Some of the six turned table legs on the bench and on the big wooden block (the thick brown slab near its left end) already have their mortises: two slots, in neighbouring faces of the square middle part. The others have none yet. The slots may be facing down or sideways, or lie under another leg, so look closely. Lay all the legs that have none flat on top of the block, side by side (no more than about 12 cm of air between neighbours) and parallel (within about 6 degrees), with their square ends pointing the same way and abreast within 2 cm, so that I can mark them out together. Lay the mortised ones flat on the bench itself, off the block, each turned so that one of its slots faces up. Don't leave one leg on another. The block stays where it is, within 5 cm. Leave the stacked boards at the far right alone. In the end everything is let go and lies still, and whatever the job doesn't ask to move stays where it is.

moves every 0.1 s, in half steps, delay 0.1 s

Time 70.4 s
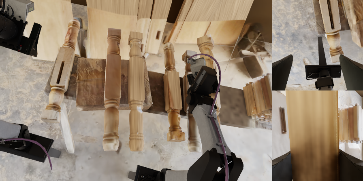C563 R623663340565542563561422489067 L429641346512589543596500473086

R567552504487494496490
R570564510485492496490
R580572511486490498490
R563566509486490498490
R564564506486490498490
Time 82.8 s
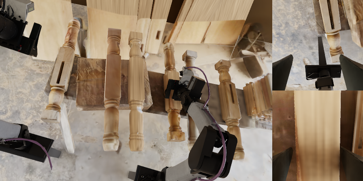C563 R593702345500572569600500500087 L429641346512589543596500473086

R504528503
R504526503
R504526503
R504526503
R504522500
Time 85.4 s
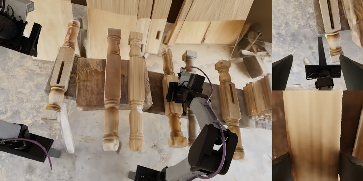C563 R592704338498585553600502501067 L429641346512589543596500473086

R508360561542500495490
R509364558540500495490
R507378550536500495490
R504406538528500497490
R499444521518500500490
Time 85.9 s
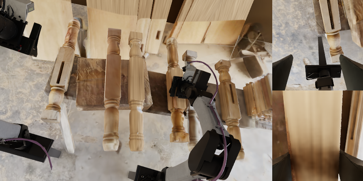C563 R594692344501578563600499500067 L429641346512589543596500473086

R497482508507498501490
R498506501
R499510498
R502510499
R502510499
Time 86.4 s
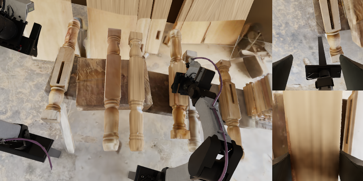C563 R593686346500574568600499500067 L429641346512589543596500473086

R494494496497496499490 L515500499503510505500
R486480494496490500490 L530502496505518511500
R472454489496482497490 L543502496509528518500
R462426495500474496490 L547502495513532522500
R463420503506476495490 L532498493515526521500
R458406505511472495490 L525496492515524521500
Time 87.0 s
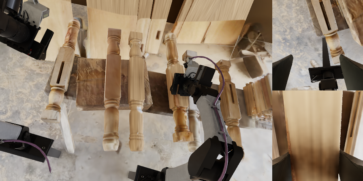C563 R590684342495579561600501507067 L437642345514589544591506459086

R457400499511472495490 L524496495515524521500
R453402492506470495490 L530498496515526521500
R447404488506468495490 L531500495515526521500
R443404488506464495490 L531498495517526521500
R442410487506464495490 L530496496519526520500
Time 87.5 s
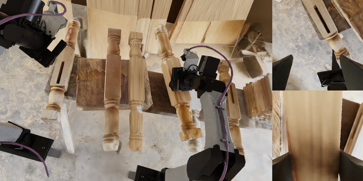C563 R582668341487579559597499523067 L446642344513586549581520445086

R439412486506464495490 L530496496521528519500
R436418485506462495490 L530496496521528519500
R438430484504464494490 L530496496518526518500
R436440485502462495490 L534496496521530519500
R434448484499462494490 L541498497523534520500
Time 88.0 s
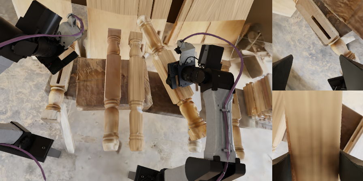C563 R570651337477579557590495543067 L454642343516581556567533433086

R450472494496470497490 L530498496520526517500
R458492501495474498490 L530496496521528516500
R466506504491478496490 L537496497526532516500
R477520503489484496490 L548496494530538516500
R485524505490490498490 L549496491531540518500
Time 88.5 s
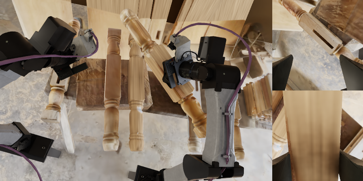C563 R562640334470578555582492557067 L465643343524574563549547426086

R493524508490494498490 L547496492531540518500
R496524509490496498490 L548496494531540518500
R496526509491496500490 L548498494532540515500
R496528506491496500490 L548498494532542515500
R496526504491496500490 L549498491534542514500
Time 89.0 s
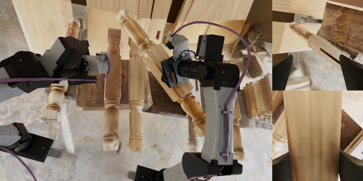C563 R561640335469579553580492559067 L478643341538562568525564428086

R496520502493496499490 L551498490533544512500
R495512498 L552500487532544511500
R496504497 L554500486531546509500
R496498497 L559502484530548507500
L564502481530550507500
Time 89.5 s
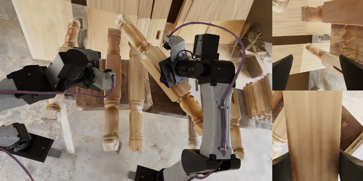C563 R560643336469581550579493560067 L489643341555547569507580440086

L565504478531550504500
L566504476530550503500
L566504476530552501500
L568504475529552499500
L570506474528554497500
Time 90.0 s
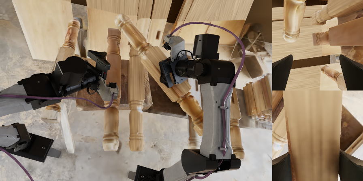C563 R560643335468581550579494561067 L501642340574532559495590458086

L570514474529552499500
L570520478526552498500
L568522479526552498500
L567520478524552495500
L567520473523552493500
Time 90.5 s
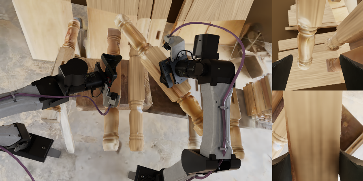C563 R560643335468581550579494561067 L515641338591516539492597479086

L567522473522552491500
L567522473522552491500
L564524472521552492500
L563522470520552490500
L562510476517544489500
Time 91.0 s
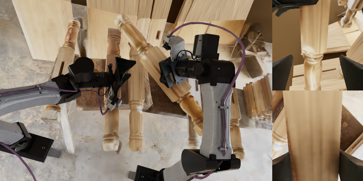C563 R560643335468581550579494561067 L528643336599502513498600496086

L557498485513536491500
L552482492513528489500
L540472495510520488500
L533478499507514492500
L528480502504508496500
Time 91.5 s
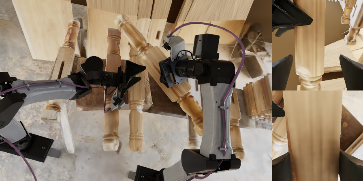C563 R560643335468581550579494561067 L537646334600497494503600501086

L527480504504506496500
L527480504504504496500
L527484504503504496500
L525486505
L523486502
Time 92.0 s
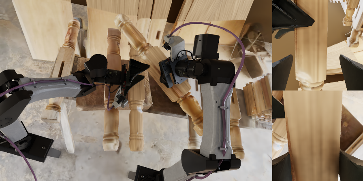C563 R560643335468581550579494561067 L540645336600496493504600502086

L518488500
L514488497
L513490496
L513490496
L513490496
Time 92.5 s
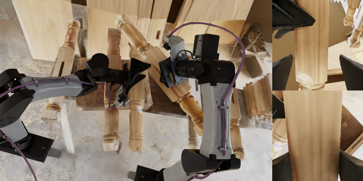C563 R560643335468581550579494561067 L542644336600496493505600503086

L511492495
L506496495
L503498496
hold
hold
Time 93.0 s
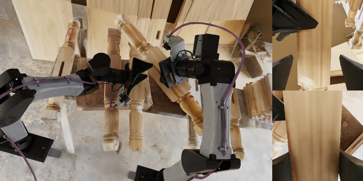C563 R560643335468581550579494561067 L543643336600495492505600503086

hold
L508498494
L514494488
L521494494
L525494505
L528496515
L530498519
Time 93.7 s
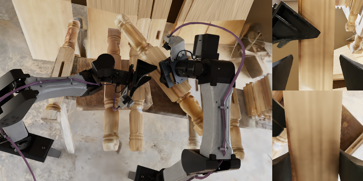C563 R560643335468581550579494561067 L547642334599495488505600503086

L530496519502494499500
L525496519502494499500
L520496517502494499500
L517496516502494499500
L514496515502492499500
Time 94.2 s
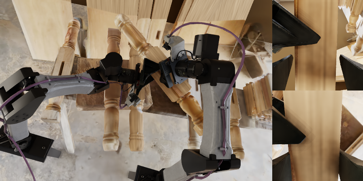C563 R560643335468581550579494561067 L553642335599495488505600503086

L514498515500492500500
L514500515500494500500
L513500516500494500500
L507500514500494500500
L503500510500494500500
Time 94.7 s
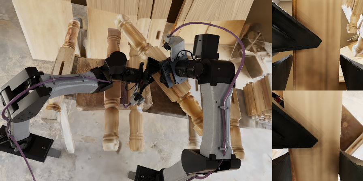C563 R560643335468581550579494561067 L556642337599495488505600503086

L500498509502494499500
L500500509
L498500510500494500500
L498500510
L500500509
L499500507
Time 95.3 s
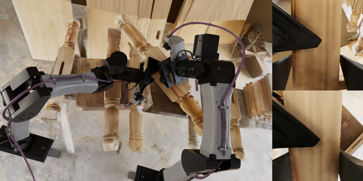C563 R560643335468581550579494561067 L557641337599495490505600503086

hold
hold
hold
hold
L500500500500500500460
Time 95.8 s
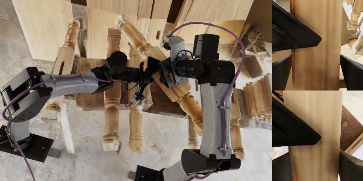C563 R560643335468581550579494561067 L557641338599495491505600503086

L500500500500500500460
L500500500500500500460
L500502500500500500460
L500502500500500500460
L500502500500500500460
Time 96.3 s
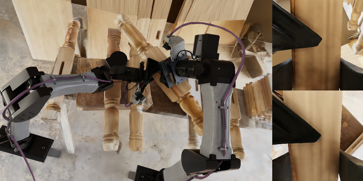C563 R560643335468581550579494561067 L557641338599495491505600503066

hold
hold
R500500500500500500521
R500500500500500500521
R500502500500500500518
R506542499485502496500 L492448493509500487490
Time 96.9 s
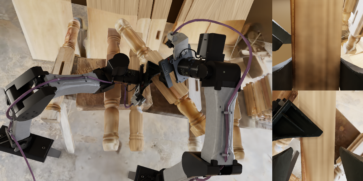C563 R559635335466575557579489561087 L558653339600504492496600497066

R508574512476504496500 L488380490518502473490
R509576513475504495500 L487366488520502472490
R509564509479504495500 L487382488515502477490
R518518491493504499500 L489388487516502479490
R526476471504502504500 L490400489513502482490
